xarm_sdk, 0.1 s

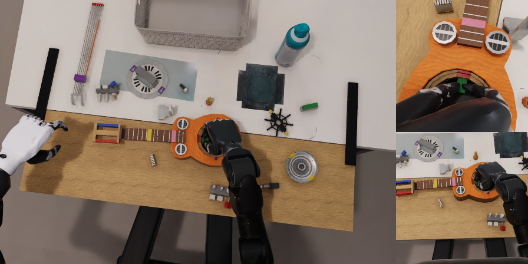R 484 -29 33, -13 45 -88, 96 27 0, 2, tips -16 101 165, -15 132 174, -33 104 137, -39 104 115, -53 104 115. L 406 331 174, 5 -52 -85, 91 -33 25, 42, tips 42 103 149, 42 169 146, 50 116 106, 63 116 91, 86 113 82. Camera 297 -33 1038, 20 3 -98, 14 -99 0
right.set_servo_cartesian([484.1, -29.1, 33.4, -179.9, -28.1, 105.7])
right.set_gripper_position(29)
right.move_thumb(-15.7, 100.8, 165.1)
right.move_index(-14.8, 132.3, 174.1)
right.move_middle(-33.4, 104.2, 136.6)
right.move_ring(-38.9, 104.4, 115.3)
right.move_little(-53.4, 104.1, 114.8)
left.set_servo_cartesian([406.0, 331.2, 173.9, 163.3, 27.3, 62.0])
left.set_gripper_position(594)
left.move_thumb(41.6, 102.6, 149.2)
left.move_index(41.9, 168.7, 145.9)
left.move_middle(50.0, 116.5, 106.4)
left.move_ring(62.6, 115.8, 91.1)
left.move_little(85.6, 113.3, 82.1)

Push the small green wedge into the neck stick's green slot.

right.set_servo_cartesian([483.9, -28.4, 34.4, -179.7, -28.0, 106.2])
right.set_gripper_position(22)
left.set_servo_cartesian([405.9, 331.1, 173.9, 163.4, 27.3, 62.0])
left.set_gripper_position(642)
left.move_thumb(41.6, 103.1, 149.0)
left.move_index(41.9, 168.2, 145.8)
left.move_little(85.5, 113.3, 82.0)
